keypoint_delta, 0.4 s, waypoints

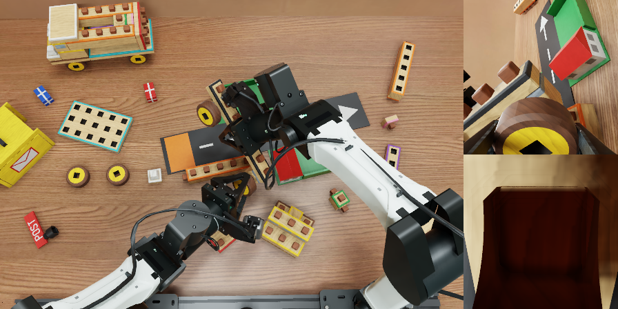R -4 745 311, -66 74 16, 60 39 69, 27. L 26 766 208, 64 35 68, -2 90 -44, 51. Camera 899, 0 94 34, 100 0 0

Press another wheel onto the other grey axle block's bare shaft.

R500500500517511519483489481 L501500500500464518498536482
